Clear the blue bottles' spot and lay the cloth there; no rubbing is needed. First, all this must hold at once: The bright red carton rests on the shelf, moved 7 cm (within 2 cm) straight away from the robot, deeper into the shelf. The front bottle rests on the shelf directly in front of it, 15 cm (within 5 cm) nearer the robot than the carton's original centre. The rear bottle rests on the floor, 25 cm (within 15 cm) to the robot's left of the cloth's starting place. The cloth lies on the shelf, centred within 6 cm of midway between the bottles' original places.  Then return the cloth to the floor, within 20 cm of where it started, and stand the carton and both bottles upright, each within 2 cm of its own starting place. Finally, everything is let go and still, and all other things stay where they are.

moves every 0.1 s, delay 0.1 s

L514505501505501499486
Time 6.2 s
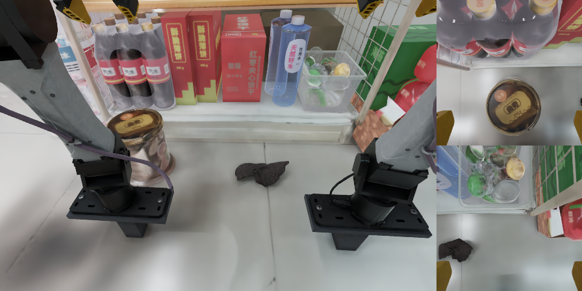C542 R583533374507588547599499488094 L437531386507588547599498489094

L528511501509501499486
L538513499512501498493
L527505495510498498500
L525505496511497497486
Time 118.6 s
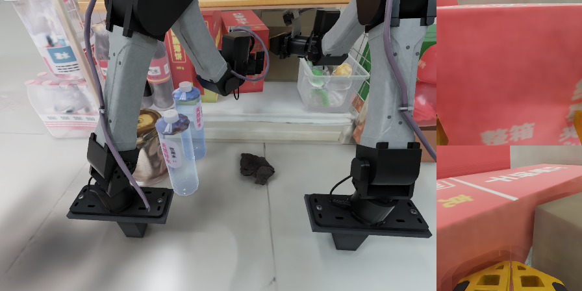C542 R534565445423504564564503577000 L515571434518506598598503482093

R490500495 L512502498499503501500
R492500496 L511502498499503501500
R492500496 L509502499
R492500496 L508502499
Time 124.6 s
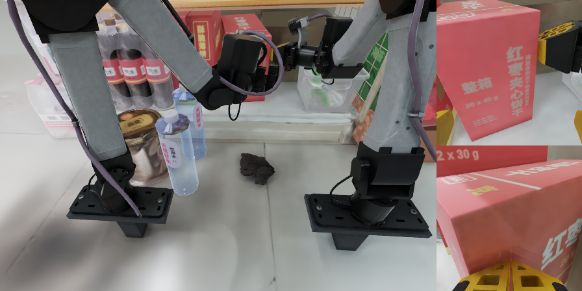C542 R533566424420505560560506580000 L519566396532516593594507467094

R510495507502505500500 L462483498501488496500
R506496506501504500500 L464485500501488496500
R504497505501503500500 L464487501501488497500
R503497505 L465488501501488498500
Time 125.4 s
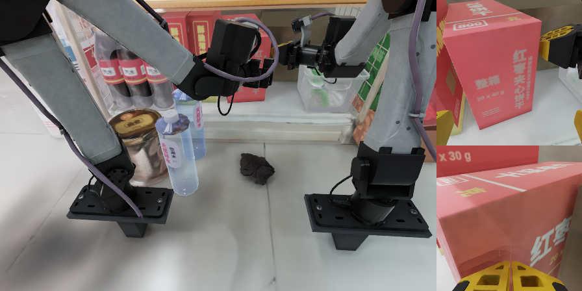C542 R536565425422505563563504578000 L515561391533520592594505465094

R500498501 L469494506503488498500
L470495507503487498500
L469494507503487498500
L470493507503487497500
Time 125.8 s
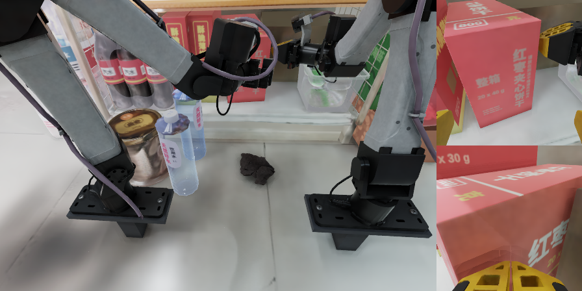C542 R536564425422504563563504578000 L514561390534521592593505464094

L473493507503488498500
L478494507503489498500
L483497507502491500500
L488499505501493501500
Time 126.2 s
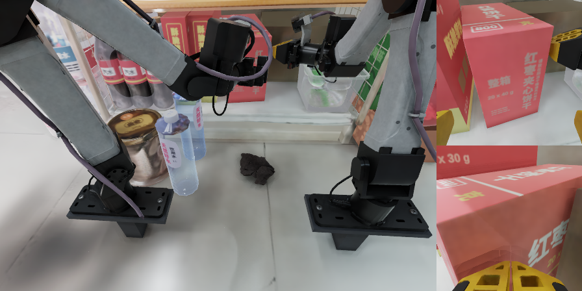C542 R536564425422504563563504578000 L510559390529518594595504470094

L493499503501496501500
L497499501
hold
hold
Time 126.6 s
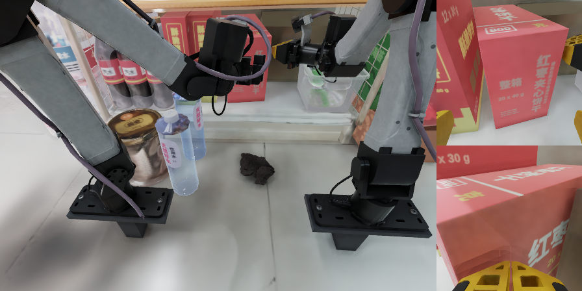C542 R536564425422504563563504578000 L508559391524517595597504475094

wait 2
R495501500
R492501500
R489501501
R491501501
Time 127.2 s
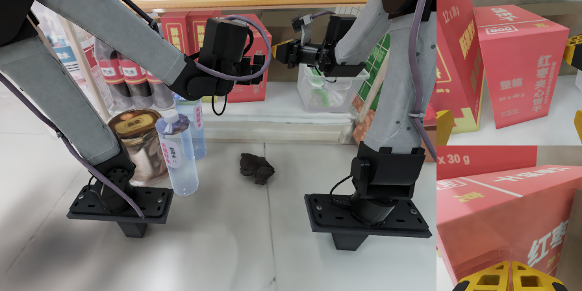C542 R536564426423504563563503577000 L508559391524517596597504475094

R489502501
R488502501
R486502501
R486502501
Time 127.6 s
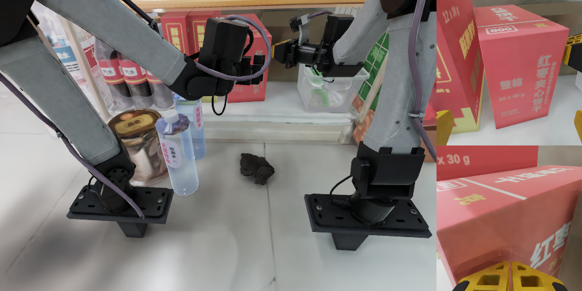C542 R534564426423504563563503577000 L508559391524517596597504475094

R489502501
R492502501
R492502500
R492502500
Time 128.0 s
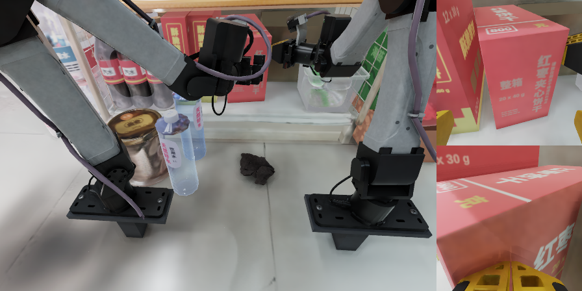C542 R533564426423504564564503577000 L508559391524517596597505475094

R493502499
R493502499
R494502498
R495502498
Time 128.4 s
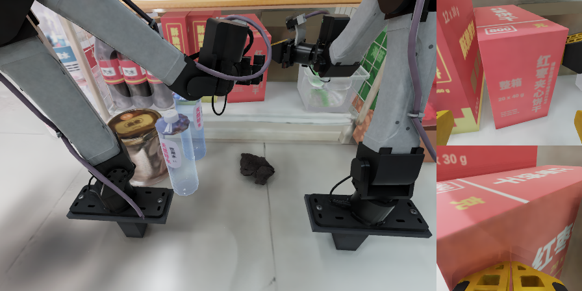C542 R532564427424504565565503576000 L508559391524517596597505475094

R497502498
R498503499
R499503499
R499502499
R499503499
R499502499
R499502499
R499502499
R499502499
R499502499
R499502499
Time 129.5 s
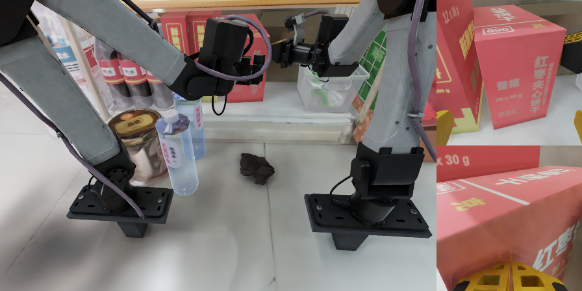C542 R532564427424504564565503576000 L508559391524517596597505475094

R505500494 L487493496497501500500
R510498489 L475485492495501501500
R515497485 L468476489495501498500
R516496477499502500500 L469474489496502496500
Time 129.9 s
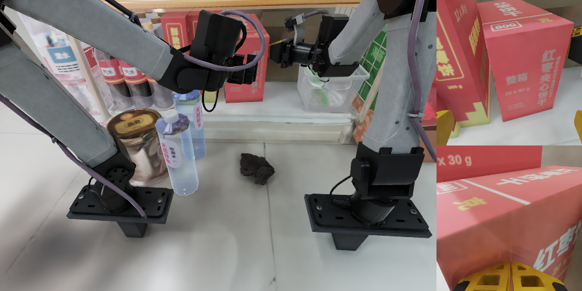C542 R532564426423504563563503577000 L502557389524522595596508474094

R514493472499504499500 L470478489494502497500
R515491472500507499500 L471480489493503498500
R517490474501508498500 L472476490494503497500
R518493474500509498500 L474468492496503495500
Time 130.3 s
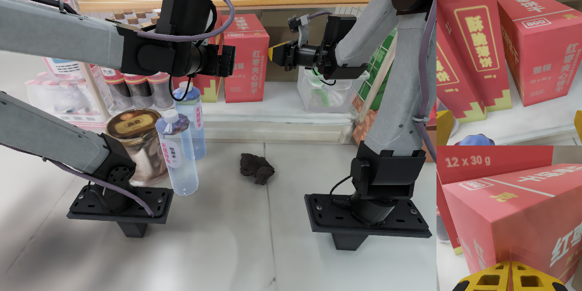C542 R532563417421505562562505578000 L488552385523531592596509473094

R519494476500509498500 L474465492496503494500
R521494475501508497514 L473468493496504495500
R523495474500506497506 L472471494495504496500
R522494472500504496500 L473473494495506498500
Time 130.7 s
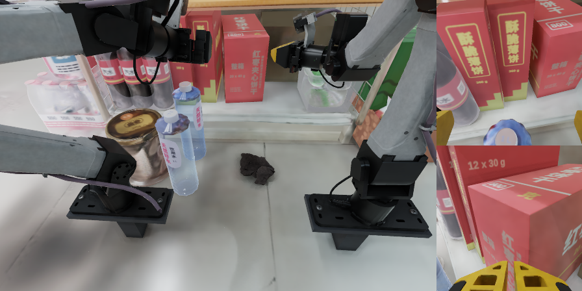C542 R533561408422507562563506578006 L475545382522537590597505475094

R519495467501502496519 L473474494495507499500
R515498461502501496524 L474475494496508499500
R512501458502501496512 L475476494496510499500
R506506457502499497528 L476476494496511499500
